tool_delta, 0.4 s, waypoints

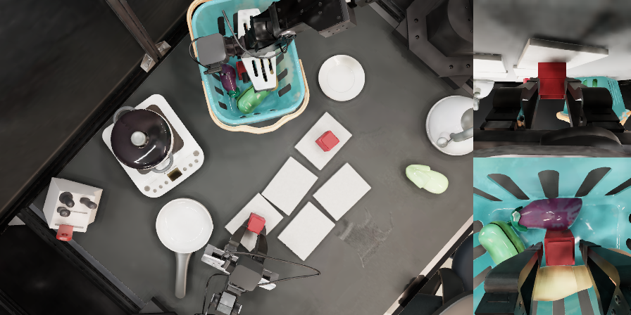R 23 746 203, -25 97 -7, -22 1 97, 48. L 46 750 -126, 36 49 79, -91 0 41, 31. Camera 781, 1 100 2, 100 -1 0

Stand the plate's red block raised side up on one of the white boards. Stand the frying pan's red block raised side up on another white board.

R499500501500500500458 L500500500500500500518
